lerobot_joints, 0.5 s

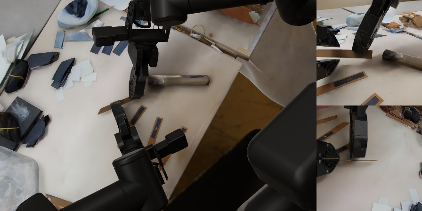R joints -75 -10 100 -58 -70 48 47, 404 69 37, -37 52 -77, 79 -25 -56, 1. L joints -69 45 -125 -127 26 63 45, 397 127 35, 80 -25 -55, -54 12 -83, 26. Camera 147 192 1205, 16 -13 -98, -62 -79 0
{"right_j1.pos": -74.8, "right_j2.pos": -10.4, "right_j3.pos": 100.2, "right_j4.pos": -57.7, "right_j5.pos": -69.7, "right_j6.pos": 48.2, "right_j7.pos": 47.3, "right_grip.pos": 1, "left_j1.pos": -69.2, "left_j2.pos": 44.9, "left_j3.pos": -125.2, "left_j4.pos": -126.8, "left_j5.pos": 26.2, "left_j6.pos": 62.7, "left_j7.pos": 45.3, "left_grip.pos": 24}

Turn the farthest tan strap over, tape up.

{"right_j1.pos": -75.5, "right_j2.pos": -14.3, "right_j3.pos": 99.9, "right_j4.pos": -67.7, "right_j5.pos": -68.0, "right_j6.pos": 45.7, "right_j7.pos": 39.3, "right_grip.pos": 0, "left_j1.pos": -71.3, "left_j2.pos": 52.9, "left_j3.pos": -125.8, "left_j4.pos": -133.7, "left_j5.pos": 28.1, "left_j6.pos": 59.2, "left_j7.pos": 44.5, "left_grip.pos": 24}
